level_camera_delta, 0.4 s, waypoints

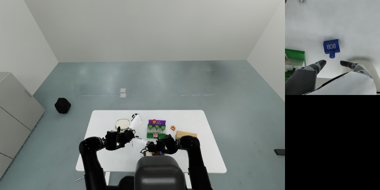R -75 1101 490, -9 87 49, -98 0 -19, 29, tips -25 134 201, -32 180 214, -39 127 163, -60 130 156, -81 134 150. L -89 962 616, -21 77 61, 84 -17 51, 23, tips 29 116 189, 30 175 200, 37 127 148, 58 132 141, 79 136 135. Camera 1126, -2 73 68, 100 3 0

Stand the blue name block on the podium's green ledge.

R498525514499497500505t500500500i500500500 L500500500500500500505t500501500i500500500
